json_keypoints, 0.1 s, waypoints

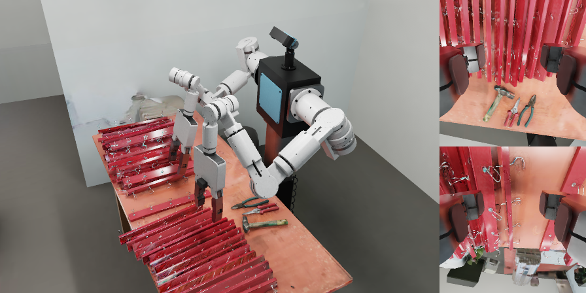R 537 -69 113, 25 -1 -97, -10 99 -4, 101. L 512 351 174, 4 3 -100, 26 -96 -2, 102. Camera 871 1474 1298, -28 -78 -56, -94 34 0
{"right": {"points": [507.5, -67.2, 229.3, 543.0, -128.8, 115.3, 531.3, -8.4, 110.9]}, "left": {"points": [507.2, 347.5, 293.8, 528.4, 292.6, 172.8, 496.3, 410.3, 175.2]}}

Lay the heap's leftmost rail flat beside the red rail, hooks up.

{"right": {"points": [510.9, -56.3, 214.3, 548.9, -118.7, 101.5, 536.2, 1.5, 95.7]}, "left": {"points": [505.9, 345.8, 293.1, 526.3, 290.3, 172.4, 495.6, 407.4, 174.1]}}
